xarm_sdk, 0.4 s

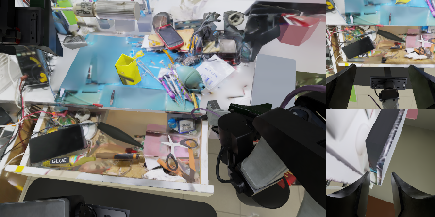R 332 -206 33, 89 -36 -28, 29 -2 96, 35. L 273 277 316, 48 1 -88, 2 -100 0, 87. Camera 52 4 566, 44 12 -89, 13 -99 -7
right.set_servo_cartesian([331.9, -205.8, 33.4, 106.3, 5.0, 69.2])
right.set_gripper_position(338)
left.set_servo_cartesian([272.8, 276.8, 316.0, -179.9, -28.9, 1.3])
left.set_gripper_position(850)

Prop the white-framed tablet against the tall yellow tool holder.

right.set_servo_cartesian([349.9, -201.8, 33.2, 106.3, 3.9, 70.7])
right.set_gripper_position(336)
